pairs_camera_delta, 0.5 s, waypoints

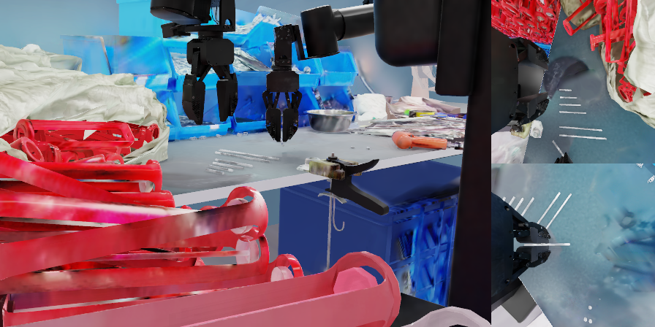R 91 -69 1240, 0 98 20, 100 0 -2, 5. L -69 -86 991, -1 98 21, 64 -16 75, 59. Camera 239, 1 -98 -21

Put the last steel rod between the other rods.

R: position x=-76 y=+8 z=-48 rotation rx=+0.4 ry=-34.2 rz=-6.9 grip=-5 | L: position x=+0 y=+0 z=+0 grip=+1
